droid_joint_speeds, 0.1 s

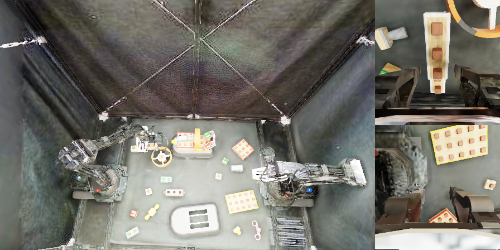R joints -2 -45 45 0 89 88, 2 -335 198, 0 0 -100, -1 100 0, 40. L joints 48 -3 39 3 57 42, 210 293 65, -1 8 -100, -100 -5 1, 52. Camera -219 19 1228, 44 2 -90, 3 -100 0

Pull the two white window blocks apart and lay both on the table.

[0.00, 0.00, 0.00, 0.00, 0.00, 0.00, 0.23, 0.01, 0.06, 0.06, 0.00, -0.11, 0.01, 0.00]
